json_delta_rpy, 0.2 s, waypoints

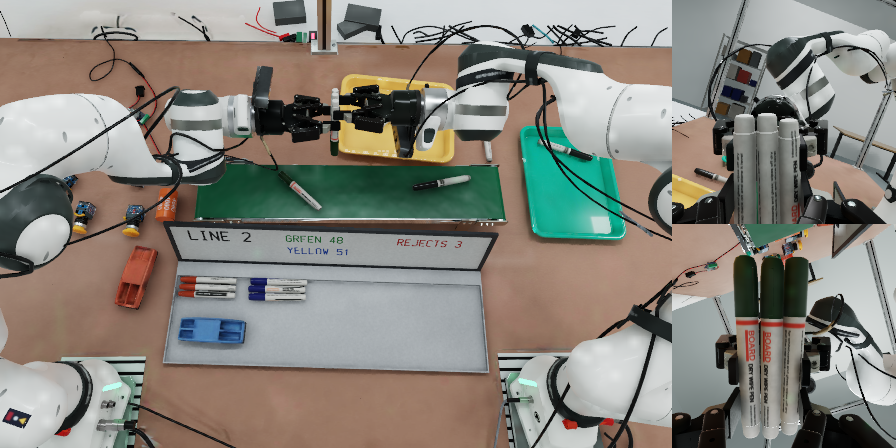R 559 -29 303, 1 100 0, -94 0 34, 51. L 550 -27 276, -1 -100 0, -94 1 34, 53. Camera 7 3 1092, 34 -3 -94, -1 -100 3

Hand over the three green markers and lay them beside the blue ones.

{"right": {"grip": 0.78}, "left": {"position": {"x": -1.0, "y": 2.0, "z": -1.0}, "rotation": {"roll": 0.1, "pitch": 0.1, "yaw": 0.0}, "grip": 0.15}}
